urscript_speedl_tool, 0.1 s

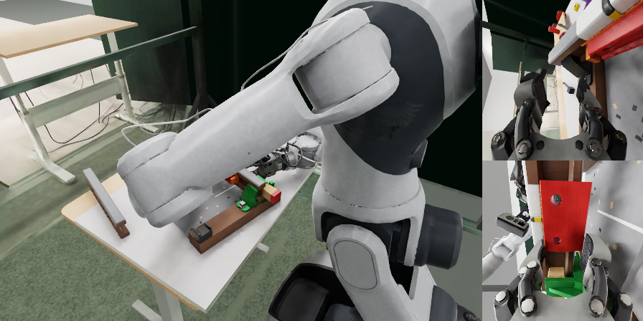R 8 617 758, -90 3 -43, 1 100 4, 53. L -134 570 771, 27 24 93, 35 88 -32, 40. Camera 698, 0 60 80, 100 0 0

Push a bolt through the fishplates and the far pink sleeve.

speedl(in_tool([0.000, 0.000, 0.000, 0.00, 0.00, 0.00]), a=5) # right
rq_move(229) # right
speedl(in_tool([-0.032, -0.045, 0.022, 0.03, -0.36, -0.62]), a=5) # left
rq_move(170) # left
